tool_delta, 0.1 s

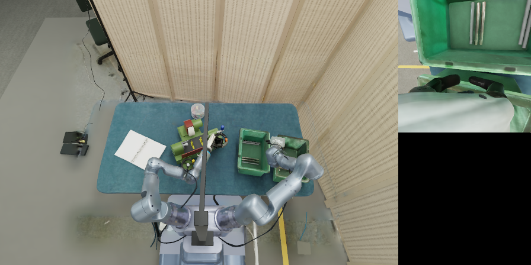R 414 1222 541, -4 96 -27, 15 28 95, 14, tips 0 106 102, -20 122 130, -26 79 87, -42 75 79, -59 69 78. L 141 1173 589, 99 0 12, -12 0 99, 22, tips 2 93 115, 21 117 144, 30 69 105, 44 68 91, 58 62 77. Camera 1407, -2 88 48, 100 2 0

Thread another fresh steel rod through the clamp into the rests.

R466497501502500500507t500500500i500500500 L500500500500500500478t500500500m500500500l500500500
